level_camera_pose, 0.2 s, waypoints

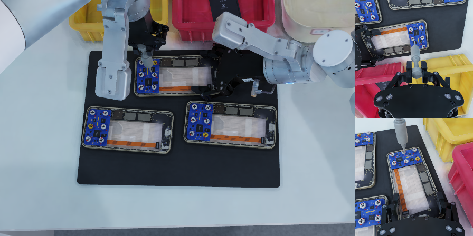R -21 837 369, -82 54 20, 24 -1 97, 63. L -117 731 370, -1 100 2, -98 -1 19, 14. Camera 861, -8 94 32, 100 8 0
R495709342418554520524499597063 L471683342499600502402499519014

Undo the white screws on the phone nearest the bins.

R495709342418554520524499597062 L471684342501600501416500554000
